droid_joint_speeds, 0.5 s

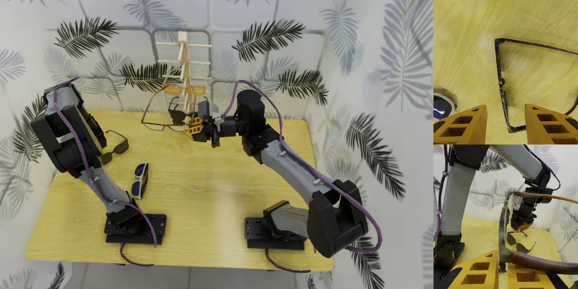R joints 30 65 43 13 -64 -17, 190 48 308, -7 100 -6, 98 8 16, 4. L joints 33 104 79 -71 0 -96, 259 394 98, -8 -6 -99, 78 62 -10, 30. Camera -195 -49 871, 52 2 -86, 4 -100 0

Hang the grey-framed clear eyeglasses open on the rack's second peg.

[0.00, 0.00, 0.00, 0.00, 0.00, 0.00, 1.00, 0.00, 0.01, 0.01, -0.02, -0.01, 0.00, 0.67]
